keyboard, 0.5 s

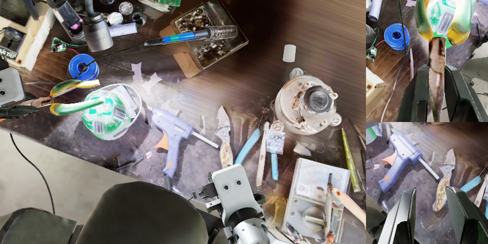R 66 912 50, -26 67 69, 94 1 34, 29. L -254 878 164, 63 76 12, 25 -5 -97, 14. Camera 1017, 0 99 15, 100 0 0

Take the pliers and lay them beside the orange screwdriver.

R> d3 f9 w2 k1 e5 x1 L> a22 f13 q6 x14
